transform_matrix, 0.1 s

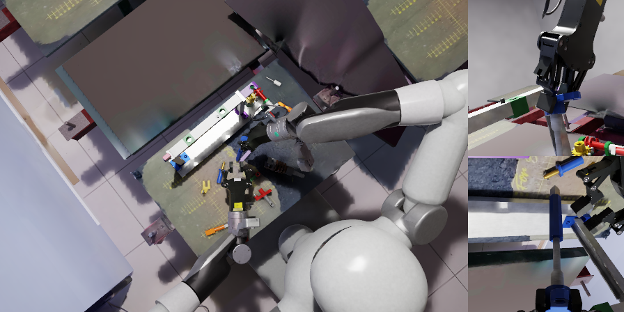R 412 -44 209, 29 45 -84, -32 88 36, 21. L 374 20 130, 78 -62 4, -59 -77 -23, 23. Camera 329 67 1302, 6 -5 -100, -63 -77 0
right matrix: -0.902 -0.319 0.292 0.412 -0.164 0.877 0.451 -0.044 -0.400 0.358 -0.844 0.209; gripper: 0.021
left matrix: -0.174 -0.595 0.785 0.374 -0.161 -0.769 -0.618 0.020 0.971 -0.234 0.039 0.130; gripper: 0.023

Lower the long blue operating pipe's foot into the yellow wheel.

right matrix: -0.842 -0.435 0.318 0.429 -0.294 0.866 0.405 -0.068 -0.452 0.247 -0.857 0.216; gripper: 0.000
